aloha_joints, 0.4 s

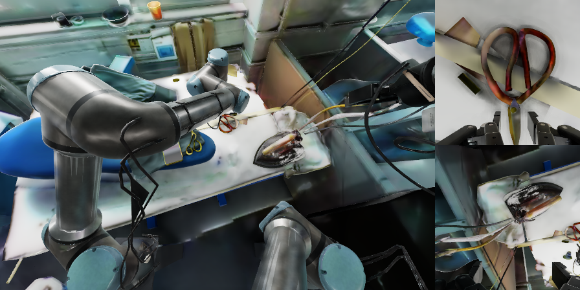R joints 45 -126 111 -95 -71 -42, 373 -372 402, 45 0 -89, 0 100 0, 87. L joints 54 -50 80 -121 -90 -73, 653 -9 25, 0 0 -100, -61 79 0, 38. Camera 73 -1 751, 47 0 -88, -1 -100 -1
[0.942, -0.871, 1.402, -2.104, -1.574, -1.281, 0.43, 0.779, -2.196, 1.946, -1.663, -1.245, -0.730, 1.00]

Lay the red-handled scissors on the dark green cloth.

[0.939, -0.863, 1.410, -2.118, -1.574, -1.283, 0.44, 0.779, -2.196, 1.946, -1.663, -1.245, -0.730, 1.00]
